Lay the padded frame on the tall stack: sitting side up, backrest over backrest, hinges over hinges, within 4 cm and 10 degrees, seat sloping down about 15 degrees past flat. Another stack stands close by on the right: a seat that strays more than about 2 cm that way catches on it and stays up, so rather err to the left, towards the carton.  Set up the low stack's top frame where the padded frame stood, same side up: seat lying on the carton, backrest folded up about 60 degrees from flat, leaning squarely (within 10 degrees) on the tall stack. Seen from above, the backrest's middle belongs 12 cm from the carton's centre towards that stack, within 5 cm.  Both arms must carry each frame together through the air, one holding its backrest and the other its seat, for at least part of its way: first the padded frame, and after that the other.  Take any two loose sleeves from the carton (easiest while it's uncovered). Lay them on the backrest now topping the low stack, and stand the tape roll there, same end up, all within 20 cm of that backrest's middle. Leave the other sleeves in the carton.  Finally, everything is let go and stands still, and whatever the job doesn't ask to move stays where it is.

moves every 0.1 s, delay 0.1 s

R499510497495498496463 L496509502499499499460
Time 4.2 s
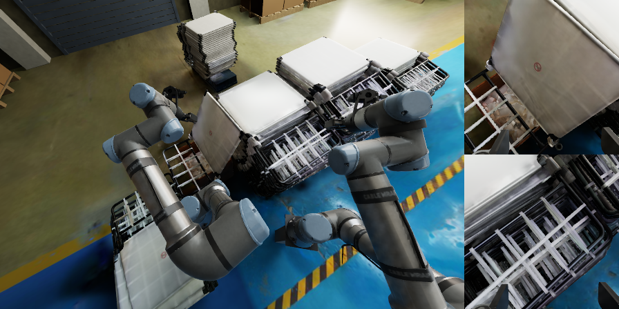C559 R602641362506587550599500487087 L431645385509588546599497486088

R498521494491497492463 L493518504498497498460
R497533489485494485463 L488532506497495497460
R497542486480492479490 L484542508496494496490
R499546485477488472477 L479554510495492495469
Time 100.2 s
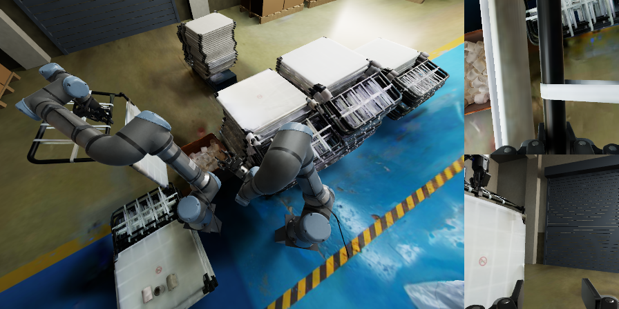C559 R457725383422483561562494578060 L312659407503600500406502465021

R472561542497498499500 L582498575501470501490
R464549550499498501500 L581498571501472501490
R463535553501498503500 L579498564501474501490
R463525554502499504500 L576499559501477500490
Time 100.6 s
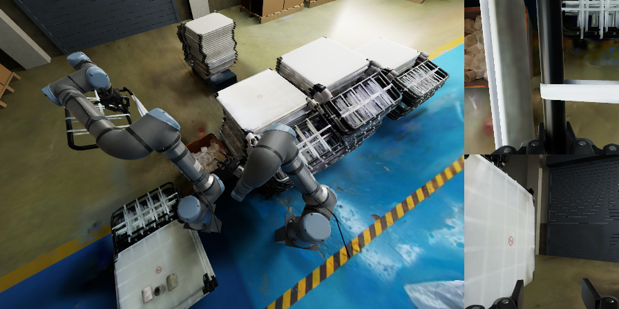C559 R449739393421485560561495579060 L331659425502600500418502443021

R467517550503499504500 L570498552501479501490
R471512546503499503500 L565497547501482501490
R477508539502500503500 L558497540501484501490
R481506533502500502500 L553497535501486501490
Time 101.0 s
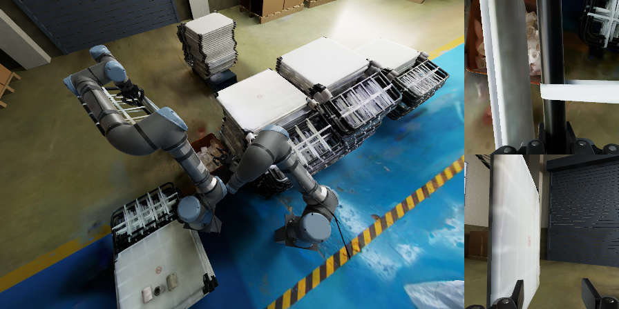C559 R441743405421481559560495580060 L348659438502600500429502430021

R487504523 L545497530501488501490
R492503515 L540497526501490500490
R496502508 L532496521501492500490
R498501504 L526496517501493500490
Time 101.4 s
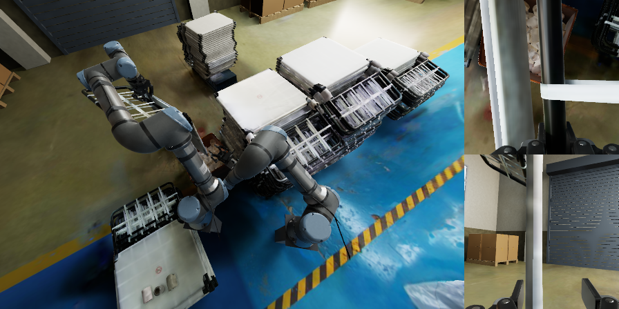C559 R438744410422479558561495579060 L358660445502600501436501423021

R500501502 L518496512501496500490
L511496508
L506496505
L503496503
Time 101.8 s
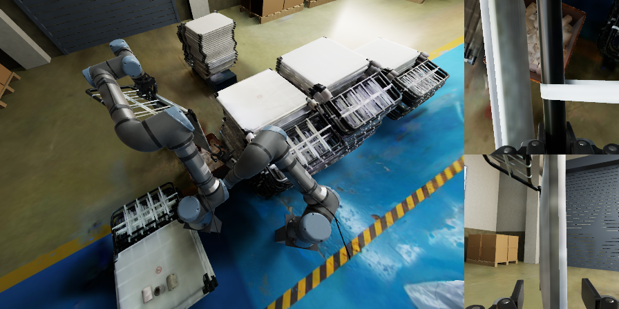C559 R438744411422479558561495579060 L362660447502600501439502421021

L502496502
L501496501
L501497501
L501497500
L500497500
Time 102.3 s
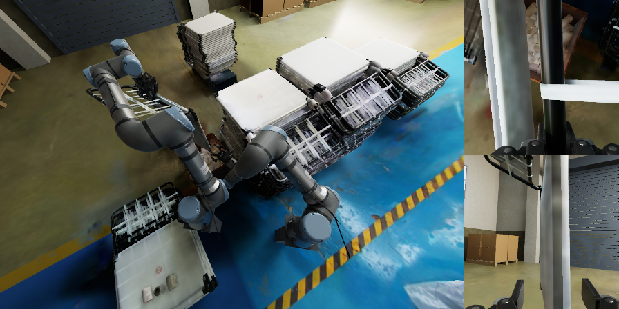C559 R438744411422479558561495579060 L362659448502600501439502421021

L500497500
L500497500
R499498500 L500497500
R499498500 L500497500
L500497500
L500497500
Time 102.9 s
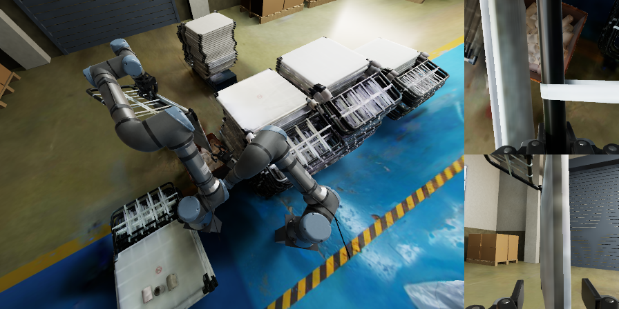C559 R438744411421479558560495579060 L362659448502600501439502421021

L500498500
hold
hold
hold
